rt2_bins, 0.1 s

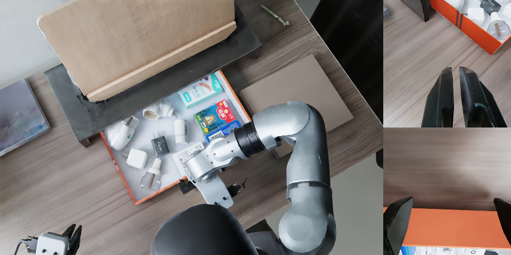R 191 -68 19, -3 -2 -100, -1 100 -2, 80. L 204 210 114, 60 -56 -58, -68 -74 2, 7. Camera 90 13 975, 22 -11 -97, -46 -89 0

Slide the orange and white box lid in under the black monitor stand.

0 133 128 128 128 124 128 0 128 128 128 128 128 128 235
